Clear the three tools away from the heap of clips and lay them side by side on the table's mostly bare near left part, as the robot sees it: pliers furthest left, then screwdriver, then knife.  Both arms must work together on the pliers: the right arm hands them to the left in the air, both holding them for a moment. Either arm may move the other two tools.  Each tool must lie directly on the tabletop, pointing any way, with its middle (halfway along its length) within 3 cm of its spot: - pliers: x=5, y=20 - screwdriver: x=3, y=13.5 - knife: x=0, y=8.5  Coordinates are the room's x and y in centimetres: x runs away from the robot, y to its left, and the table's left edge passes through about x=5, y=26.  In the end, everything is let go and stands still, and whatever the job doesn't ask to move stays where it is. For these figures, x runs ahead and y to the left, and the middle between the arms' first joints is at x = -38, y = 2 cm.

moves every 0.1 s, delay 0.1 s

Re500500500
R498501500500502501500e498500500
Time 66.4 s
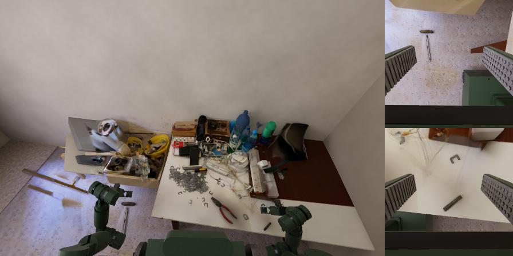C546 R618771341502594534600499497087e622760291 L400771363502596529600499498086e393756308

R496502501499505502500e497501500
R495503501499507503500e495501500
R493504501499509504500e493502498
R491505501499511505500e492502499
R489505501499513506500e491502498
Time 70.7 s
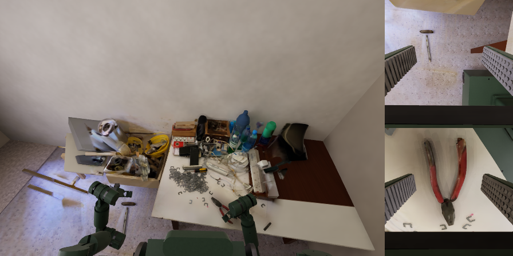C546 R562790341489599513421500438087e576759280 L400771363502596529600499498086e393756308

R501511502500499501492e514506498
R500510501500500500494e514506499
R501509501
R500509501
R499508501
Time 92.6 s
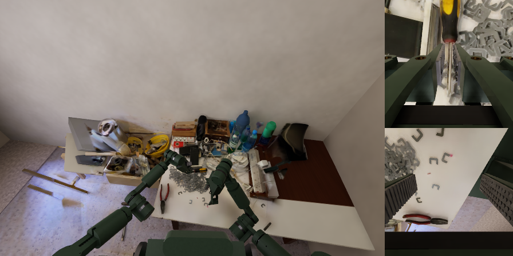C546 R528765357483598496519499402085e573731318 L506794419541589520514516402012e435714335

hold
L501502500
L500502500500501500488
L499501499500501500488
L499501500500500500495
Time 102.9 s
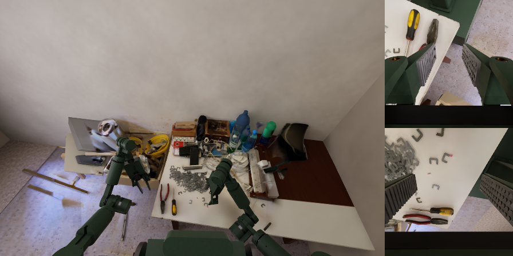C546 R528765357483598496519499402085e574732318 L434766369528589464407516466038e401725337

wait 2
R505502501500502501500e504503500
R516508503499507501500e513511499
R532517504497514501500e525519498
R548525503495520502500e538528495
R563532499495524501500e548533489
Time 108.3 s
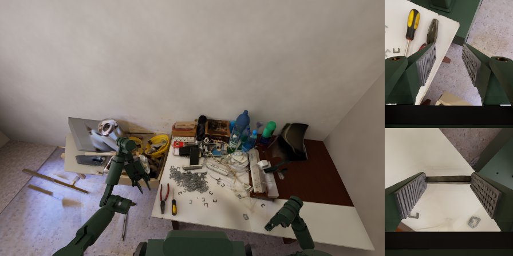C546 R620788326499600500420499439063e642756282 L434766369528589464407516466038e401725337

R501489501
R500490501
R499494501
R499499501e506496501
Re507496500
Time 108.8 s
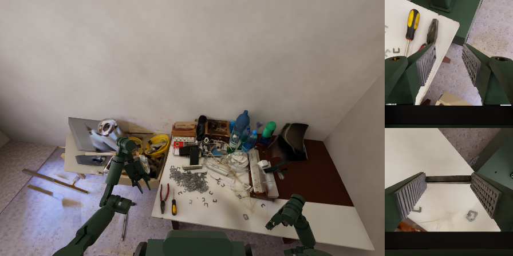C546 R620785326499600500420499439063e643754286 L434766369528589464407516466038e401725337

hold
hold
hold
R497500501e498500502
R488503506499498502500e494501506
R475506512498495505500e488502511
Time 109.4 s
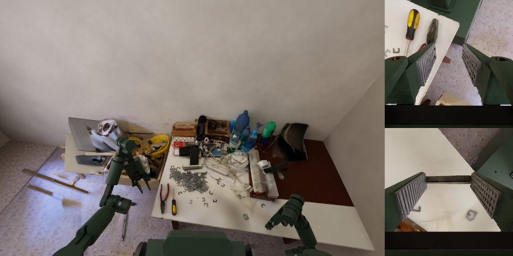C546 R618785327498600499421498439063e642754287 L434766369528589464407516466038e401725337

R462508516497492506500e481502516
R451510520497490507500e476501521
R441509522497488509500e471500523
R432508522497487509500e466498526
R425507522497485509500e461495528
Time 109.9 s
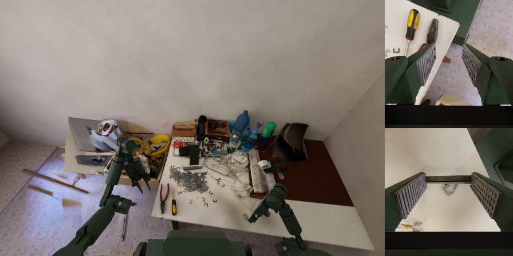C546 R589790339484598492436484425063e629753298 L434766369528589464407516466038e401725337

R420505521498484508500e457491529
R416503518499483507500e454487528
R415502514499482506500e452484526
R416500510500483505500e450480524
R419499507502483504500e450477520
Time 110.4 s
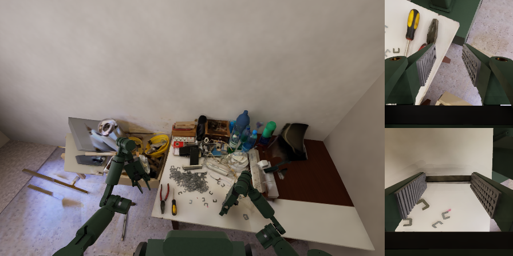C546 R543792349475595483466475409063e605746313 L434766369528589464407516466038e401725337

R423499505504483502500e451475516
R430499504505485501500e452472512
R437499502506486500500e454472507
R445499502507487499500e457472504
R451498503507488498500e460472501
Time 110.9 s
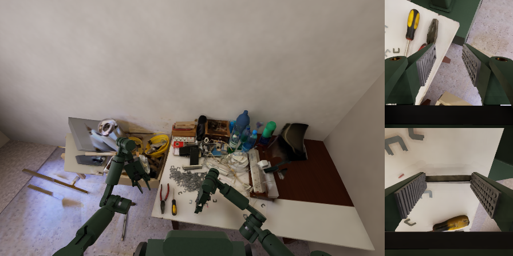C546 R506793353478597486493485401063e581732319 L434766369528589464407516466038e401725337

R459498504507489498500e464473498
R466498504508491498500e470478495
R474498505507493498500e475482494
R480498505506494499500e481485494
R486498504504495499500e487490496
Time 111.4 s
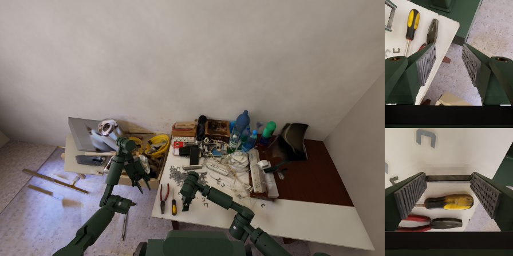C546 R489792356483599496508498400063e565721318 L434766369528589464407516466038e401725337

R493499502502497499500e492493497
R497499500e498499499
hold
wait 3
R501504500
R501507500
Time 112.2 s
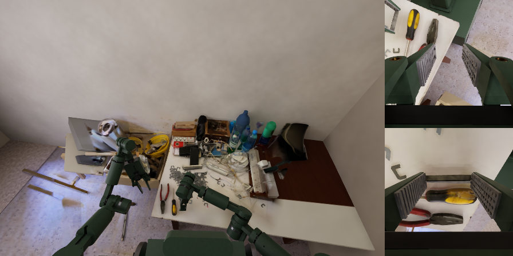C546 R487792357484599498511499401063e562718317 L434766369528589464407516466038e401725337

R500510500
R500511500
R500510500
R501509500
R501507499
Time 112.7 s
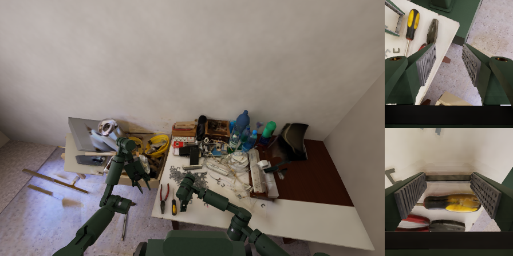C546 R488797357484599498511499401063e562720316 L434766369528589464407516466038e401725337

R500505500
R500504500
R500503499
R500501500501500500518
R500500500501500500518
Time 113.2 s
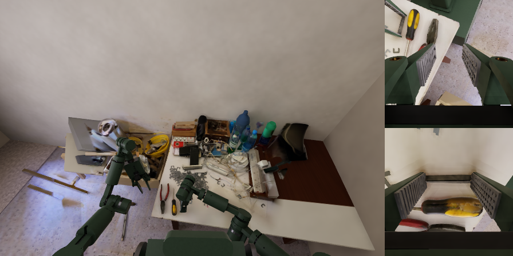C546 R488799357484599498511500401065e562721316 L434766369528589464407516466038e401725337

R500501499500500500515
R500501500500500500505
Re502497503
hold
hold
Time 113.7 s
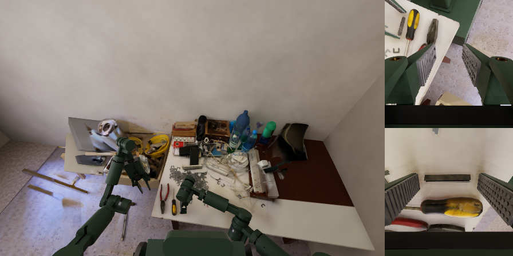C546 R488799357484599499511500401079e563721316 L434766369528589464407516466038e401725337

R501496500
R501492500
R501490500
R502488500
R502488501
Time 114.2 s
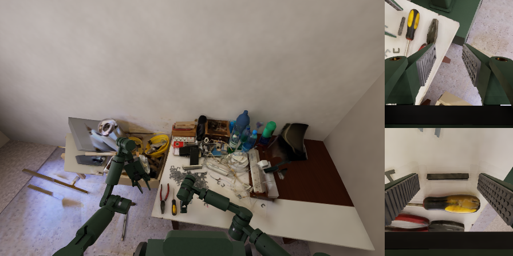C546 R488795357484599499511500401079e564720318 L434766369528589464407516466038e401725337

R501488501
R502488500
R502488500
R502488501500500500505
R502488501500500500505
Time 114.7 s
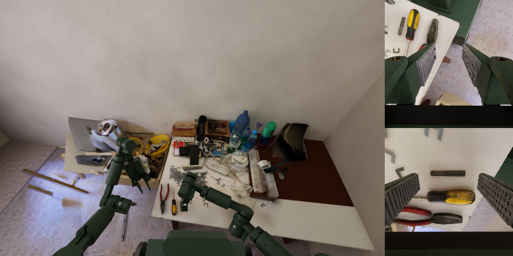C546 R489788357484599499511500401080e565718320 L434766369528589464407516466038e401725337

R501488500500500500505
R501488500
R501489501
R501490501
R501495500
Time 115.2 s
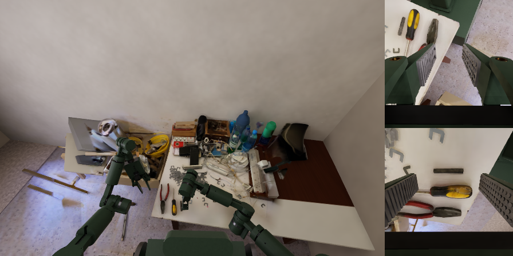C546 R490782357485599499511500401083e565716321 L434766369528589464407516466038e401725337

hold
hold
hold
hold
hold
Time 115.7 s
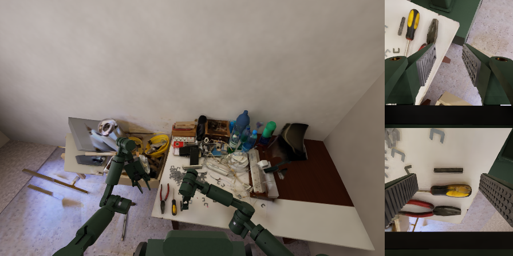C546 R490782357484599499511500401083e565715321 L434766369528589464407516466038e401725337

hold
hold
hold
hold
hold
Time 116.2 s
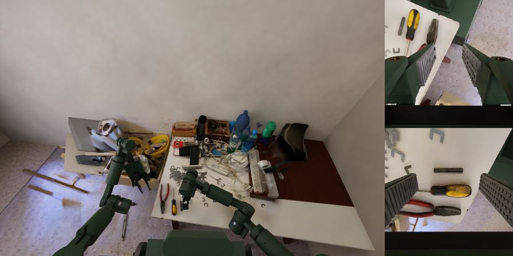C546 R490782357484599499511500401083e565715321 L434766369528589464407516466038e401725337

hold
hold
hold
hold
hold
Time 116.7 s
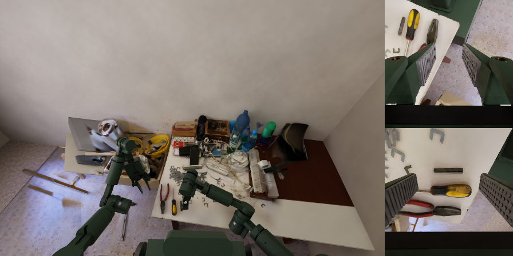C546 R490782357484599499511500401083e565715321 L434766369528589464407516466038e401725337

done
